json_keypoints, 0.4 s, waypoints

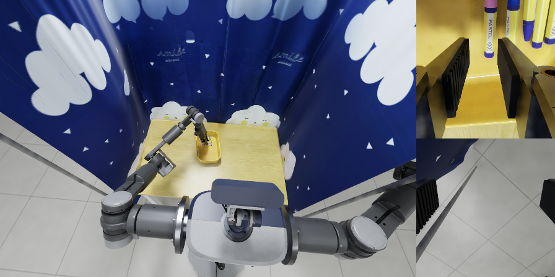R 343 -487 407, -3 2 -100, 65 -76 -4, 74. L 582 139 65, 0 -26 -97, 100 1 0, 22. Camera -74 75 1154, 53 4 -85, 8 -100 0
{"right": {"points": [346.6, -489.7, 526.5, 312.8, -451.3, 408.3, 374.1, -522.4, 405.0]}, "left": {"points": [581.9, 170.4, 181.3, 603.4, 139.6, 65.4, 561.5, 139.2, 65.3]}}

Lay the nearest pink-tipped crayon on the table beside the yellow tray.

{"left": {"points": [579.4, 165.0, 170.8, 601.4, 134.2, 54.9, 558.4, 133.9, 54.8]}}
